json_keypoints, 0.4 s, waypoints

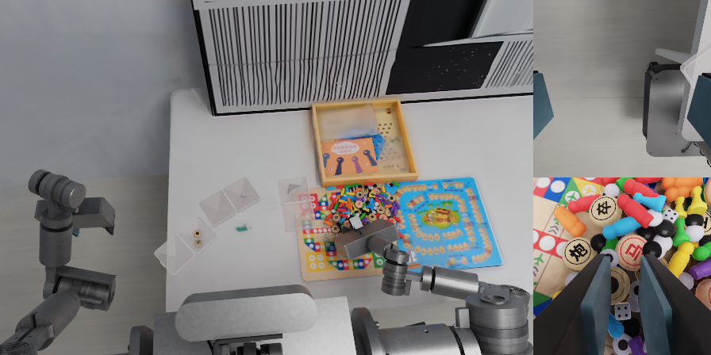R 389 -285 32, 55 17 -82, 30 -95 0, 15. L 396 405 190, 3 -1 -100, -4 -100 0, 82. Camera -49 -23 1255, 46 -2 -89, -9 -100 -2
{"right": {"points": [322.7, -305.7, 130.2, 383.2, -268.1, 32.0, 394.0, -301.9, 32.1]}, "left": {"points": [393.2, 405.7, 310.0, 394.3, 354.1, 190.2, 398.7, 456.0, 189.8]}}

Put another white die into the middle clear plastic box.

{"right": {"points": [318.8, -306.1, 126.5, 379.0, -268.0, 28.3, 390.1, -302.3, 28.4]}, "left": {"points": [393.1, 405.8, 309.9, 394.2, 354.2, 190.2, 398.7, 456.1, 189.7]}}
